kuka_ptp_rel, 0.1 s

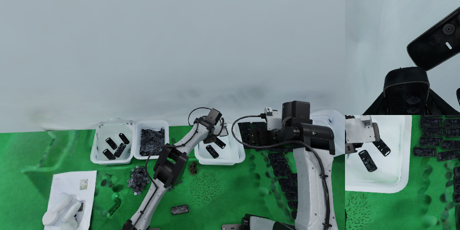R joints -13 76 99 -84 -6 -10, 274 -273 306, 49 1 -87, -1 -100 -1, 98. L joints -40 142 127 -48 0 46, 455 -143 50, 34 -28 -90, -94 -13 -32, 33. Camera -55 77 884, 62 -2 -78, -4 -100 -1

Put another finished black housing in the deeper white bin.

R: GRIP(98.2)
L: PTP_REL {A1 -0.11, A2 0.22, A3 0.31, A4 -0.37, A5 -0.29, A6 -0.26}
L: GRIP(51.1)
